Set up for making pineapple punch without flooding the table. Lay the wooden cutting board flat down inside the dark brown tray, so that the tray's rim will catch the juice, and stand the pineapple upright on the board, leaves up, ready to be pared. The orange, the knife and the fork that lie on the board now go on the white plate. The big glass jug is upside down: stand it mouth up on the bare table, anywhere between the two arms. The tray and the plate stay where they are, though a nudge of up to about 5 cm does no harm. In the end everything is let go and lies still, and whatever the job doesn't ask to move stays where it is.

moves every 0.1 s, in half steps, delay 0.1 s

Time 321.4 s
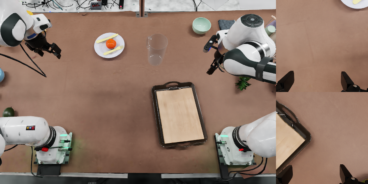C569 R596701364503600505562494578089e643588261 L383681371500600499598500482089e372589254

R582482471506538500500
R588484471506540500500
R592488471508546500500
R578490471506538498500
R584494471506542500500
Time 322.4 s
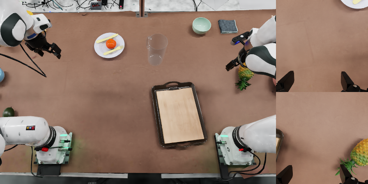C569 R625700365505600508590492542089e644591250 L383681371500600499598500482089e372589254

R572514478510540502500
R574518477510542502500
R562518480508538502500
R566526480508540502500
R568532484508542504500
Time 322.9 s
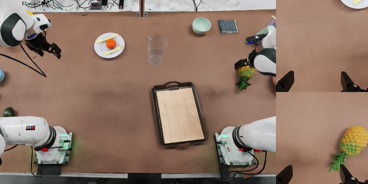C569 R640704366505599511598493520089e642591249 L383681371500600499598500482089e372589254

R562534484506538502500
R566544486504538502500
R568552490504540502500
R566556492504538502500
R564558492502538502500
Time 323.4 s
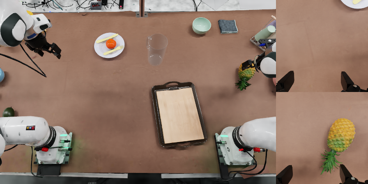C569 R653709365505599515600496497089e640590250 L383681371500600499598500482089e372589254

R558554492500536502500
R550548492500532502500
R534536492500526502500
R526530494500522502500
R520524494500520502500
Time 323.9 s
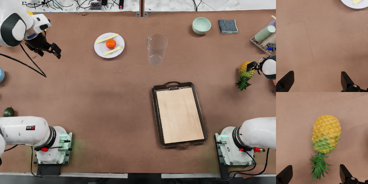C569 R664718365505599516598498480089e640588259 L383681371500600499598500482089e372589254

R516518496500518502500
R514516496500516502500
R512514496500516502500
R506510496500512502500
R504510496500512502500
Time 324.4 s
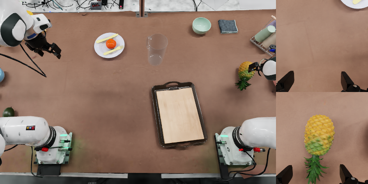C569 R669721365506598517596499473089e640587263 L383681371500600499598500482089e372589254

R504510498498514502500
R506510498498514502500
R502508498498512502500
R498506498500510502500
R494502498500508502500
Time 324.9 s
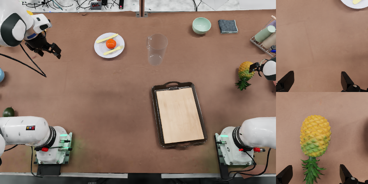C569 R671723365507598517595499470089e640587266 L383681371500600499598500482089e372589254

R492502498500508504500
R492500496498508504500
R490500496498508504500
R488500496498506502500
R488500498
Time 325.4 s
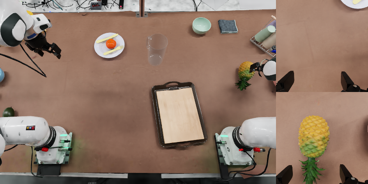C569 R672723365507598517594499467089e640587266 L383681371500600499598500482089e372589254

R488500498
R492500498
R496498498
hold
R502496498
